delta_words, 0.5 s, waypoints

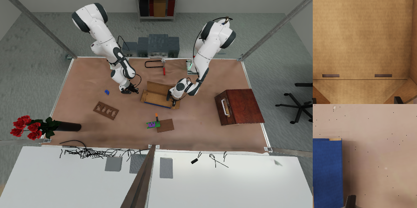R -233 979 459, 43 90 -12, -87 44 22, 1. L 187 1014 358, -2 100 0, 22 1 97, 88. Camera 1063, -1 95 31, 100 1 0

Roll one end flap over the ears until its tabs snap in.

R right 15 down 36 near 4 tipaway 0 close 1 L left 2 down 6 away 9 tipaway 3 cw 1 tipleft 1 open 1
